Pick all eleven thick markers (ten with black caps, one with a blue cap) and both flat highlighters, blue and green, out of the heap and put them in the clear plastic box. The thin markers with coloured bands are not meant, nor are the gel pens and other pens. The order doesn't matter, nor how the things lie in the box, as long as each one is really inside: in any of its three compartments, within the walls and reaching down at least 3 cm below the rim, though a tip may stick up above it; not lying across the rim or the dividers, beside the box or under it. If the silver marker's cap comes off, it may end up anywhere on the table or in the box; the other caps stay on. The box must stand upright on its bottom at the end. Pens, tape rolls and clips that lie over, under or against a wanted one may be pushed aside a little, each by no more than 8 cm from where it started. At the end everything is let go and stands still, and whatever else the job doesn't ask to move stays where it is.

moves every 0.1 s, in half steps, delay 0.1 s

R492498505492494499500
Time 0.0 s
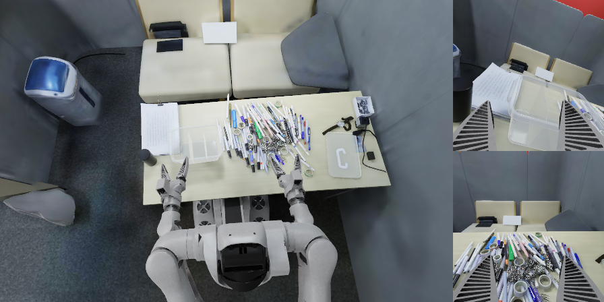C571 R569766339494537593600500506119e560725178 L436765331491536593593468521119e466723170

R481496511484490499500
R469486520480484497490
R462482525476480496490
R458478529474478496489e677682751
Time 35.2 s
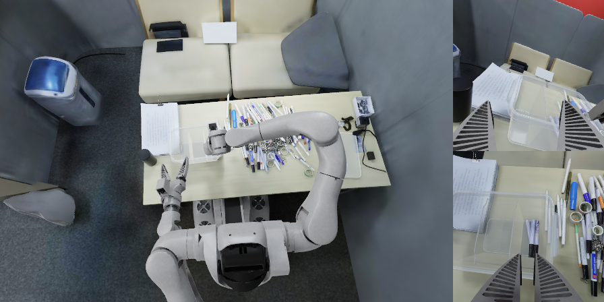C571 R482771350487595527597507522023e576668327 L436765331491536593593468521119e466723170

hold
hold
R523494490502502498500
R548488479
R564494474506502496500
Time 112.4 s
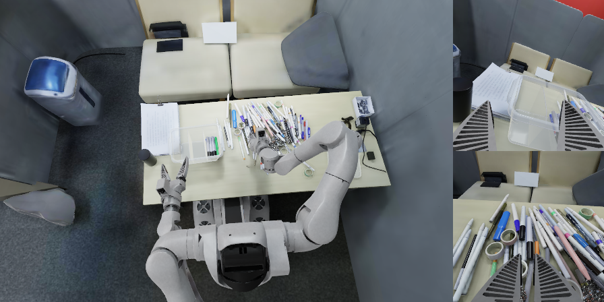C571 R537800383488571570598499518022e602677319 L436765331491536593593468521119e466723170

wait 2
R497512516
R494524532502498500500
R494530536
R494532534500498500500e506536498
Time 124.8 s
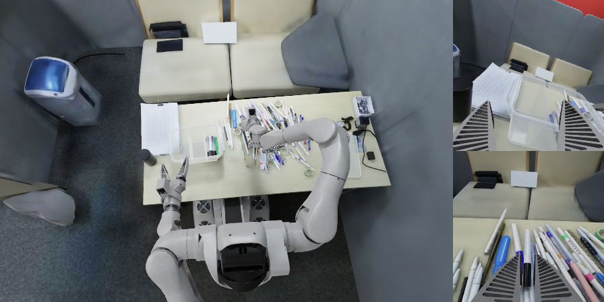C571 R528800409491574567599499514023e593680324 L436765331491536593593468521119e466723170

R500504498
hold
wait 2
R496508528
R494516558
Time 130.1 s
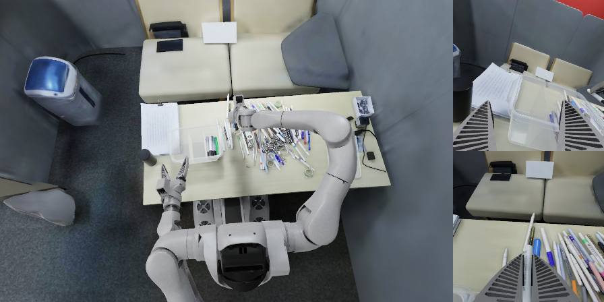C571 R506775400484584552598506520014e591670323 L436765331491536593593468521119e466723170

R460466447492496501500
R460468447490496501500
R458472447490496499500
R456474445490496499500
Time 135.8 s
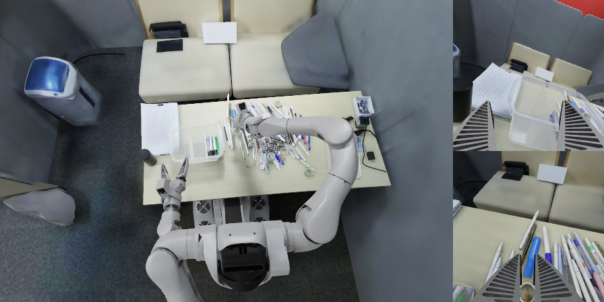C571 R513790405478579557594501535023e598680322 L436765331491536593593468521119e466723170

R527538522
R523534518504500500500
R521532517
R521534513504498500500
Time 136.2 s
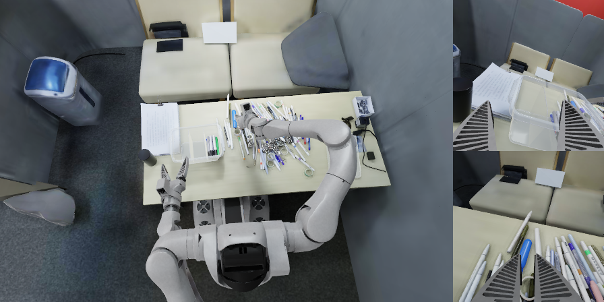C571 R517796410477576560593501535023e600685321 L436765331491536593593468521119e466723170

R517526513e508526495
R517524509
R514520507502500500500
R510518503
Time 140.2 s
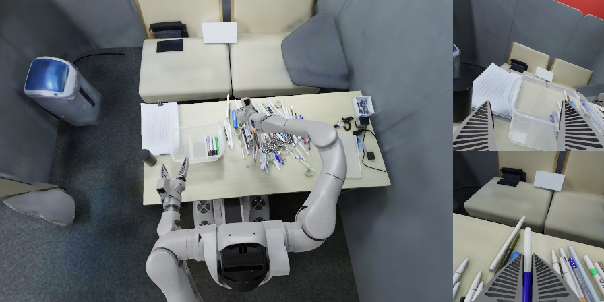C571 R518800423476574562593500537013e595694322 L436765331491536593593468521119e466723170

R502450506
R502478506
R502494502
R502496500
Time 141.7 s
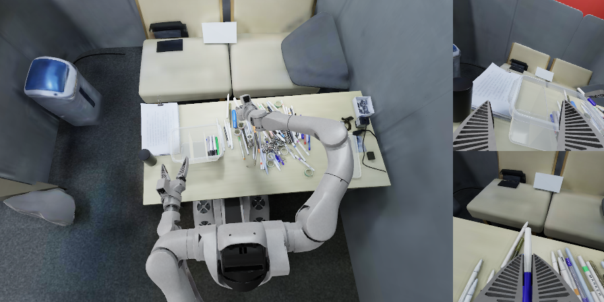C571 R514789416477577560594501535013e598686322 L436765331491536593593468521119e466723170

R455434419490502501500
R457434419490504499500e504474498
R458436417490504499500e498476500
R458448411490502499500
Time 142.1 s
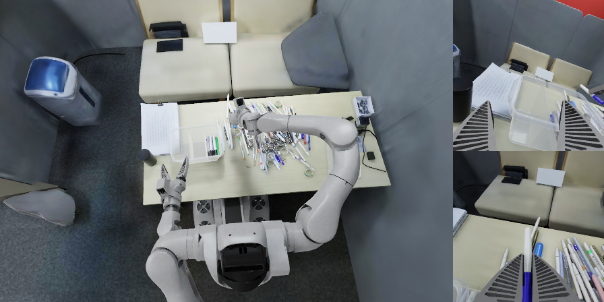C571 R506776399479581555595504531013e598679322 L436765331491536593593468521119e466723170

R463454425492502497500
R466458440494502500500
R466464444494500500500
R478478466e480450501
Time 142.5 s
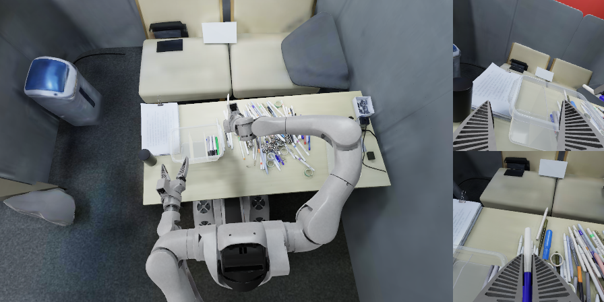C571 R499768384481585550595504530013e596673322 L436765331491536593593468521119e466723170

R478480466496500500500e474444500
R469468456496502500500
R462468445494502500500
R476484466
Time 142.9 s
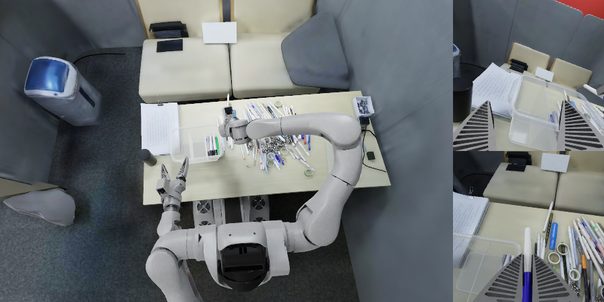C571 R494764375482587546596505528013e591665323 L436765331491536593593468521119e466723170

R474494466494500500500e468462502
R465498450490502499500e456460503
R458494445490502497500
R461520459488504497500
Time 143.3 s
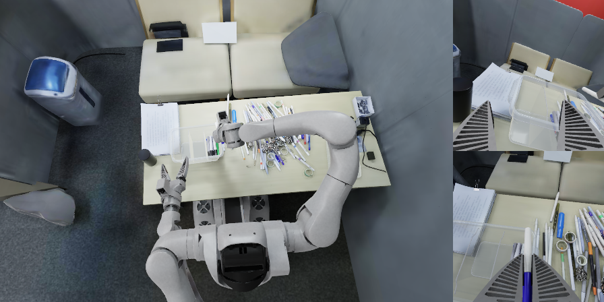C571 R488763365483590540596506527013e584662324 L436765331491536593593468521119e466723170

R464550473486506497500
R470560476486506497500
R475564484486504497500
R478572495486504497500
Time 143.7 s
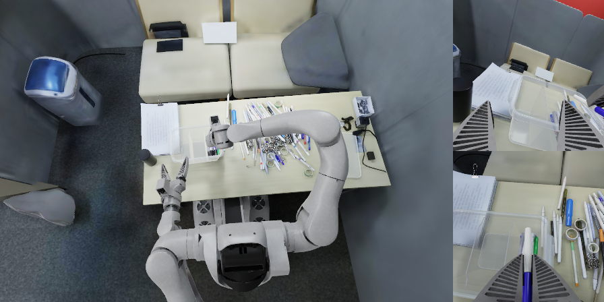C571 R482772361486594533597507522013e575666327 L436765331491536593593468521119e466723170

R486554495490502499500
R492552495490500499500
R494556502490500497500
R496556502490502497500
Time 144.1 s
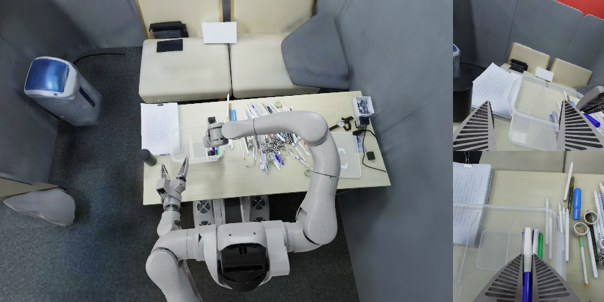C571 R479782362487596527598507521013e571673328 L436765331491536593593468521119e466723170

R496550500492500499500e490550505
R498532498494500500514e496536504
R500518496496500500511
R500506498500500500506
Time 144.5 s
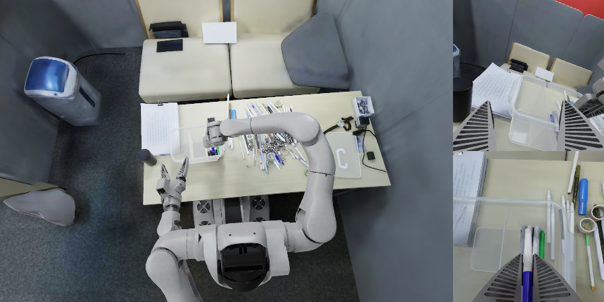C571 R479788362488597523598507520023e569678329 L436765331491536593593468521119e466723170

R498504498
R498504498
hold
R502468496506500500500
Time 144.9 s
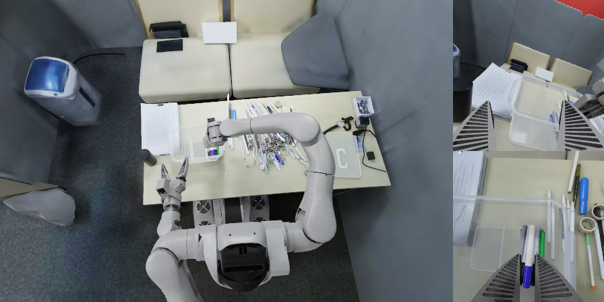C571 R479788362488597523598507520023e570677329 L436765331491536593593468521119e466723170

R507434492512500501500
R506408496516500503500
R508402497516500503500
R506438498510502503500
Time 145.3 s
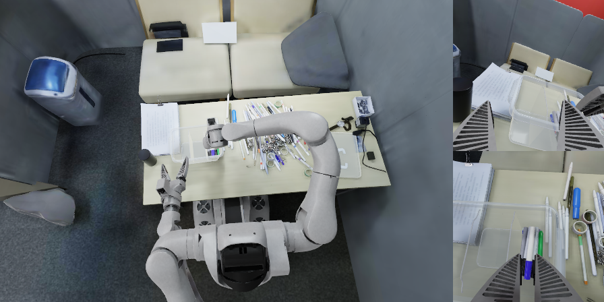C571 R480774359487594531597507522023e573671328 L436765331491536593593468521119e466723170

R504476502
R502496502
hold
hold
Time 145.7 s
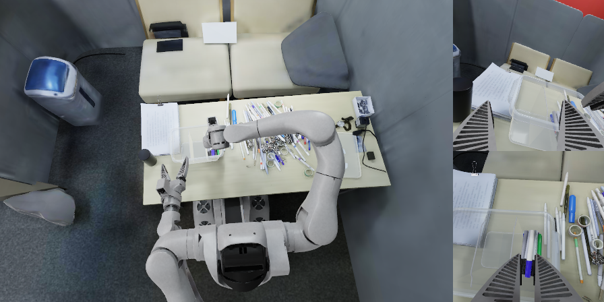C571 R480771360486594533597507521023e575667327 L436765331491536593593468521119e466723170

R519492519504502500506
R535488539506502498506
R548490553510504499500
R550492556510504499500
R547492551508504501500
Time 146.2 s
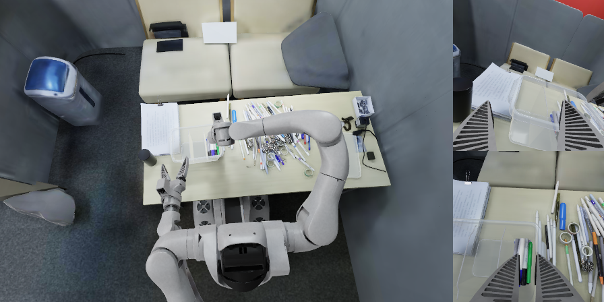C571 R489769369488592538598505519028e580666326 L436765331491536593593468521119e466723170

R544500553510504501500e527484490
R548512553510504499500e523488490
R544510553510504499500
R537524551508504501500
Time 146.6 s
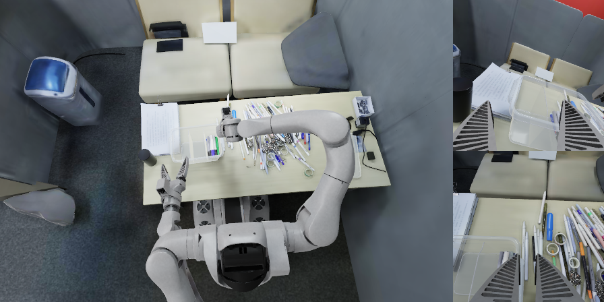C571 R498770379490589544599503516028e585665324 L436765331491536593593468521119e466723170

R531540552508504501500
R527550546508504501500
R523556542506504498500
R521562540506504498500e487524507
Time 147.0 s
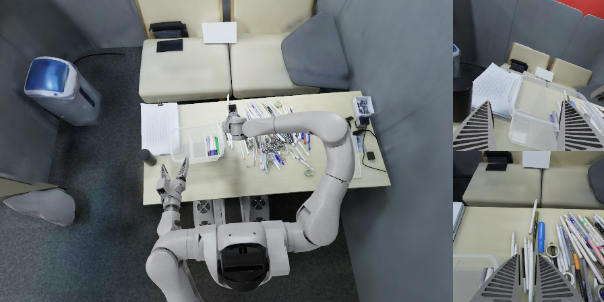C571 R504778389492586550599502513028e587669325 L436765331491536593593468521119e466723170

R520562537506502498500e487522507
R517556539508502501500
R517558541506502500500
R518558535504504498500
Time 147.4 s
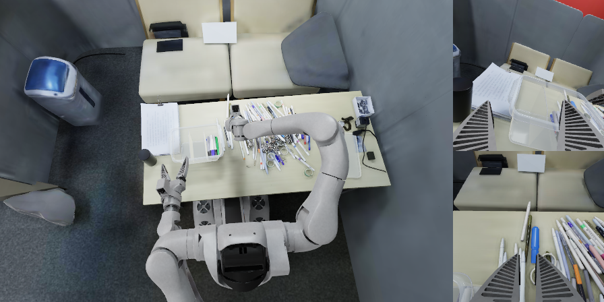C571 R508789398493584554599501511028e585674326 L436765331491536593593468521119e466723170

R511540521
R505536514502500500500
R505534516504500500500e484514505
R505534514e482512505
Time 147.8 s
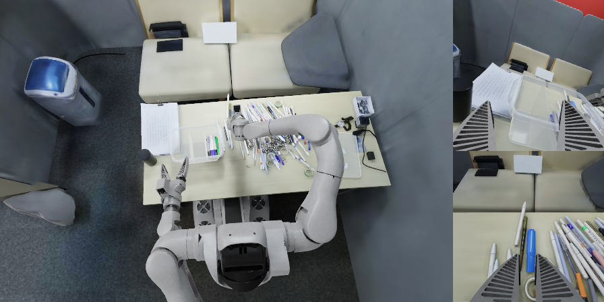C571 R511796403495582557600500510028e583679327 L436765331491536593593468521119e466723170

R499526512502502500500
R501524510
R504524504502502498500
R504520504
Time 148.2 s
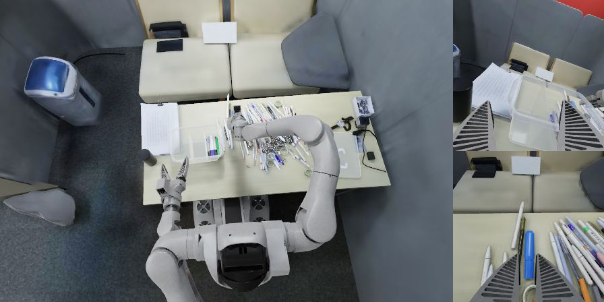C571 R510799405495581558600500508028e580682328 L436765331491536593593468521119e466723170

R504516504
R504514506
R502516504
R502516502
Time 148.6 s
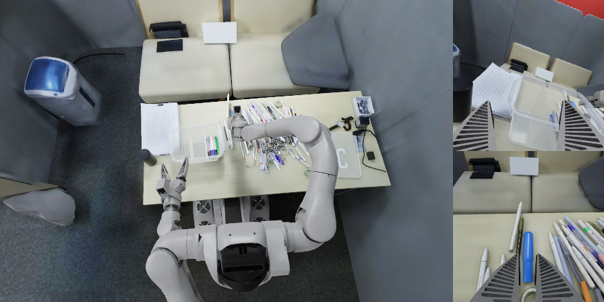C571 R511801407496581559600500507028e579683328 L436765331491536593593468521119e466723170

R502514498e490498501
R500510496e492496501
hold
R498498504
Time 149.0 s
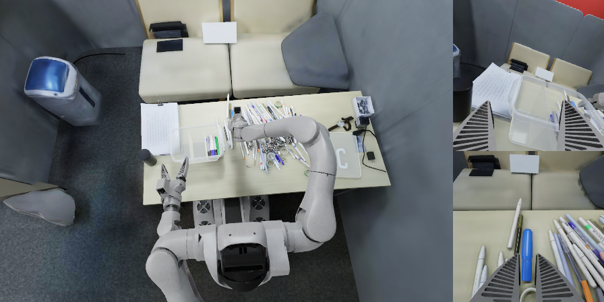C571 R512803406496581558600499508028e579683328 L436765331491536593593468521119e466723170

hold
hold
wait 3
R499516512502502500500
R500530524
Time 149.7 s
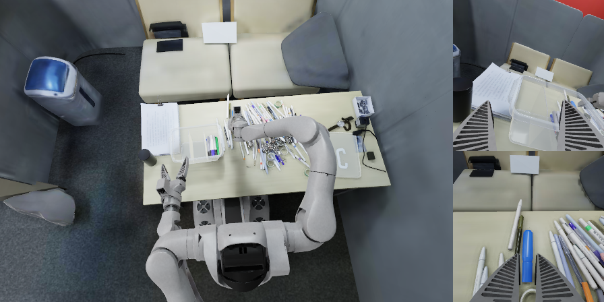C571 R511803408496581559600499507028e578685328 L436765331491536593593468521119e466723170

R500542526
R502544524500502500500
R503540516
R502534506
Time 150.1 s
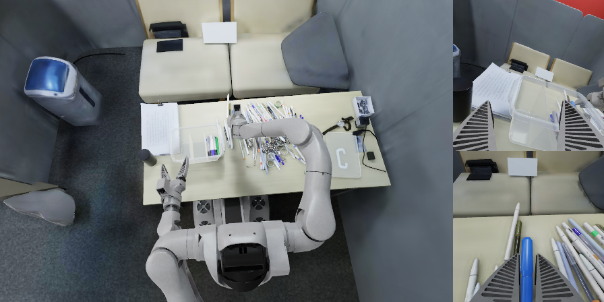C571 R511809415497580560600500505028e575690328 L436765331491536593593468521119e466723170

R504522500
R506514494
R508510495
R510508495
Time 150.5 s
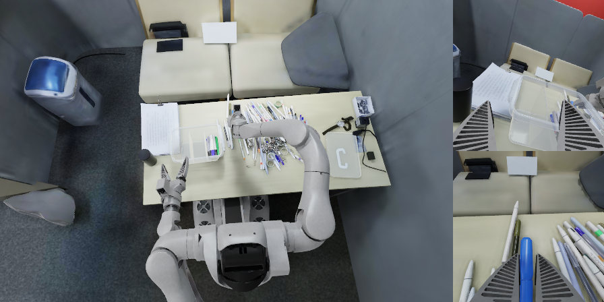C571 R512811416497580560600500505028e574692328 L436765331491536593593468521119e466723170

R506510494
R502512494
R500512494
R500512496
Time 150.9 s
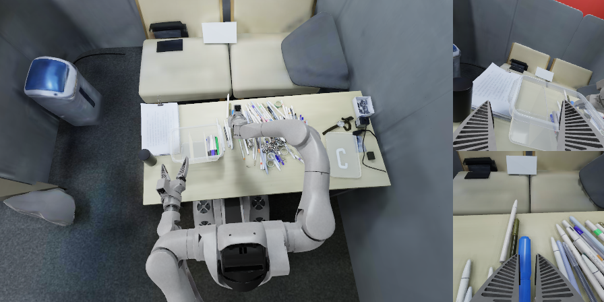C571 R512812415497580560600500506028e575692328 L436765331491536593593468521119e466723170

R502508496
R502508496
R502508496
R502508494
R502506494
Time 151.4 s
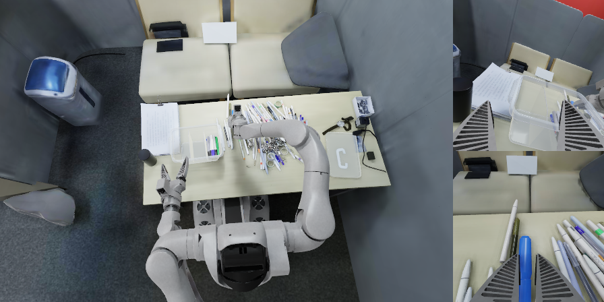C571 R512812415496580560600500506028e574693328 L436765331491536593593468521119e466723170

R502504496498500498485
R502504496498500500485
R502504496498500500494e506508498
R502504496
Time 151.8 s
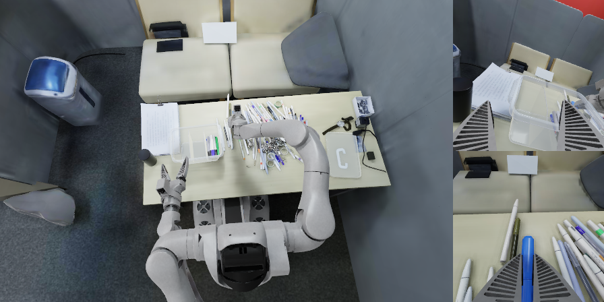C571 R512812416496580560600500506018e574693328 L436765331491536593593468521119e466723170

R504506494
R502504496
R500486496498500500506
R500468496
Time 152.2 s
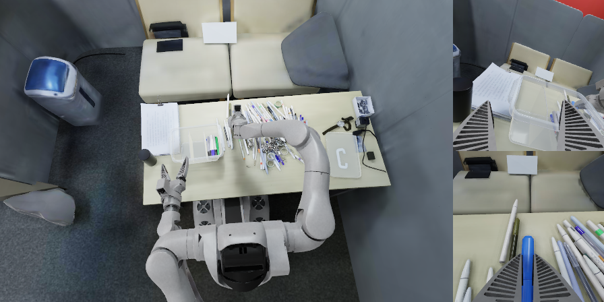C571 R512812415497580560600500506017e576692328 L436765331491536593593468521119e466723170

R500440498
R495414508
R495410510
R497416510
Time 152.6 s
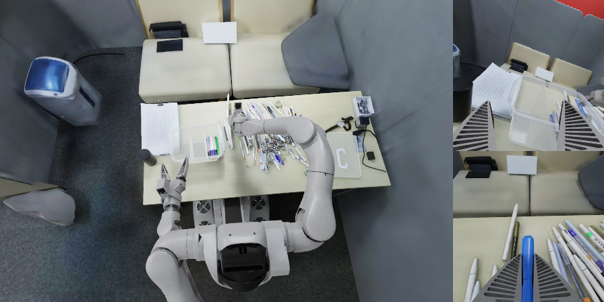C571 R513801414497581558600499506017e578686328 L436765331491536593593468521119e466723170

R497446508e514480497
R495472508e508498499
R498490504
R496496502
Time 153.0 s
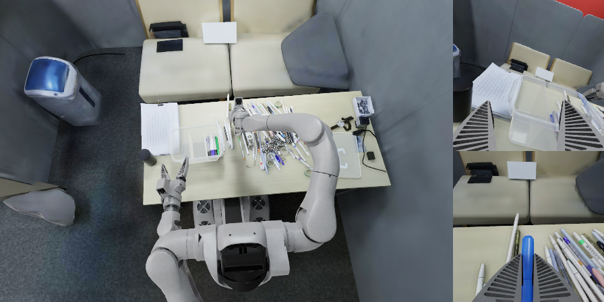C571 R513795414497581559600499506017e580681328 L436765331491536593593468521119e466723170

R496494504
R496494504502500500514
R498496502
R498496502502500500494
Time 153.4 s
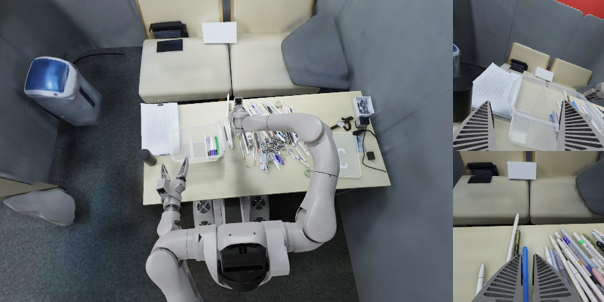C571 R513794414497581559600499506025e580682328 L436765331491536593593468521119e466723170

R498496504502500500488
R498498502500500500494
R500500500
R500500500
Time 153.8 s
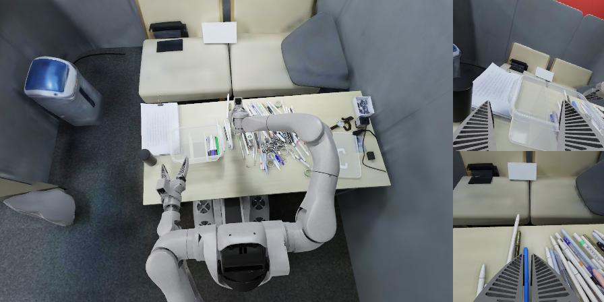C571 R512794415497580559600499506012e580682328 L436765331491536593593468521119e466723170

hold
hold
R498524494500498500511
R497546488500496500511
R497558486500496500506
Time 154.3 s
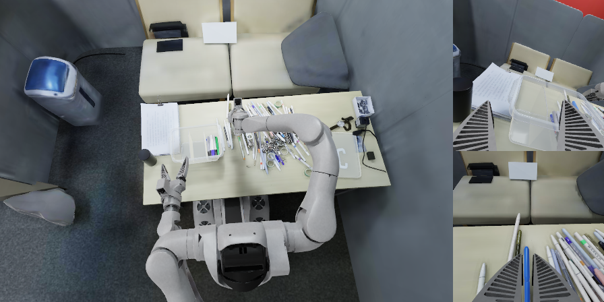C571 R512798413496580559600499507022e580684328 L436765331491536593593468521119e466723170

R499560488498496500500
R498554494
R500548498
R500538500
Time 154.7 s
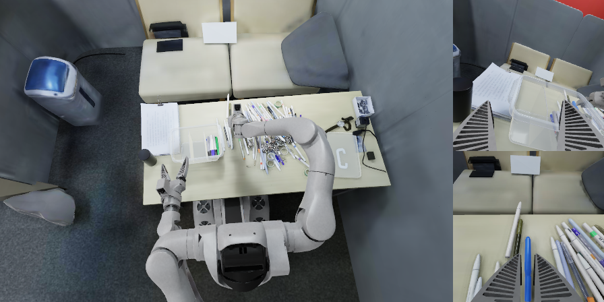C571 R511808412495581559600499509022e578690328 L436765331491536593593468521119e466723170

R502530502
R502520502
R502514502
R500506502502498500496
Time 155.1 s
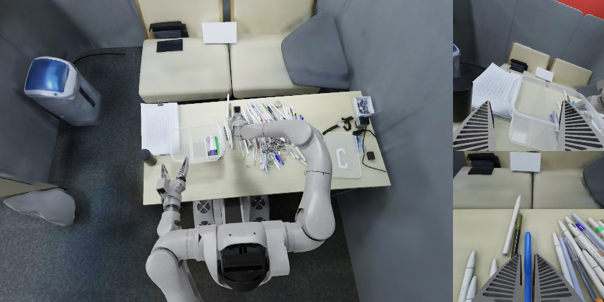C571 R511812412495581558600499509022e577693328 L436765331491536593593468521119e466723170

hold
hold
hold
hold
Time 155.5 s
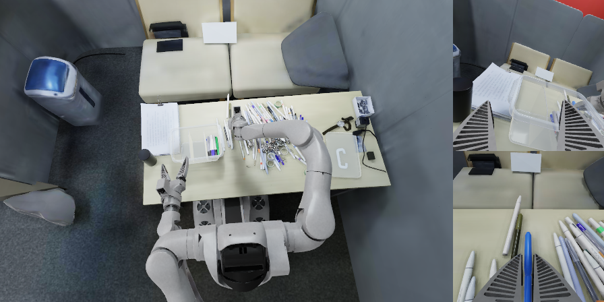C571 R511812413495581559600499510018e577693328 L436765331491536593593468521119e466723170

hold
R500502500500500500490
R500502500500500500490
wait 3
R502484502
R500466506
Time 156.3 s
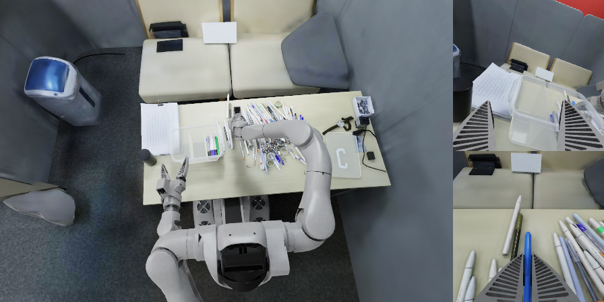C571 R511812412495581559600499510011e578692328 L436765331491536593593468521119e466723170

R499440508e518472499
R500422506e522464498
R504422506
R502424506
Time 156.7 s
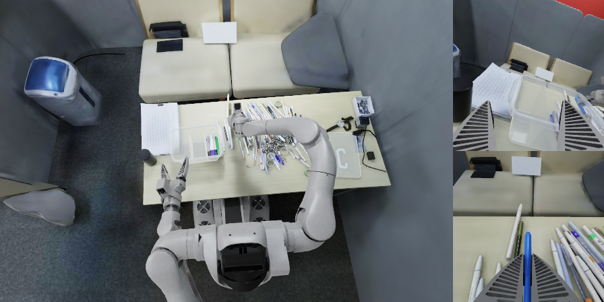C571 R512800413495581559599499510011e580687328 L436765331491536593593468521119e466723170

R500452504
R500478504
R500492500
R500494500
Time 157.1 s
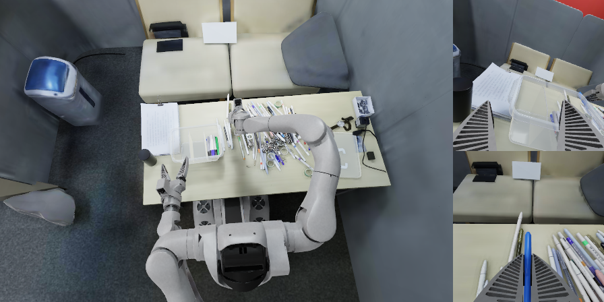C571 R512795413495581559600499510011e582683328 L436765331491536593593468521119e466723170

R500494500
R498494500
hold
hold
hold
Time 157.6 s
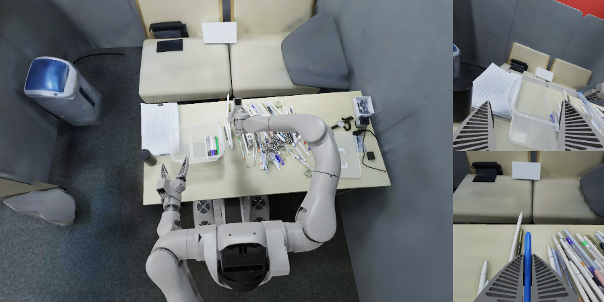C571 R512794413495581559600499510011e582682327 L436765331491536593593468521119e466723170

hold
R489484481498498502500
R480466463496496502500
R472444446494494502500
R466430436492494503500
R464422433492492503500
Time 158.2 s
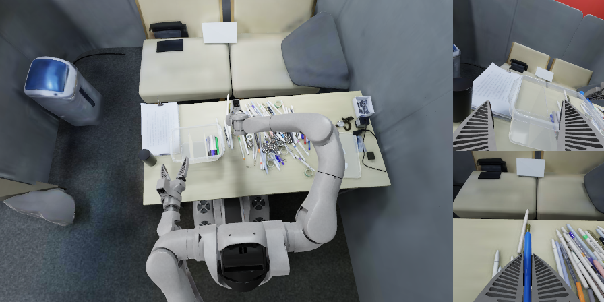C571 R506785402491583554599502513011e584676326 L436765331491536593593468521119e466723170

R467422432492492501500
R465426429492492501500
R461432427492492501500
R464448433492494499500
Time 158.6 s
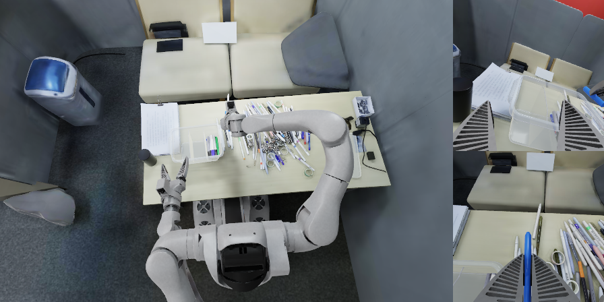C571 R498771387487587548598504518011e585666325 L436765331491536593593468521119e466723170

R468462442492496499500
R470470444492496499500
R466484442492494499500
R462496439490496499500
